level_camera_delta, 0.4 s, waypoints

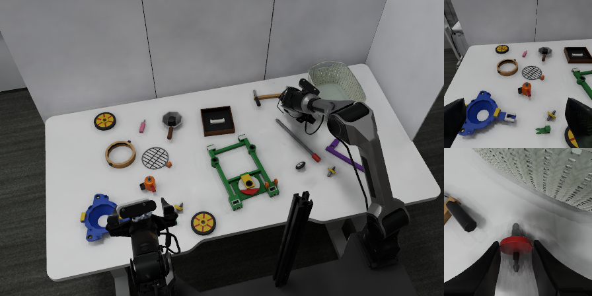R 266 1209 1018, 25 84 48, 74 16 -66, 31. L -193 966 521, -23 45 86, 97 6 23, 100. Camera 1231, 0 81 58, 100 0 0

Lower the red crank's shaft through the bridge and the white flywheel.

R501466500500500499469 L500500500
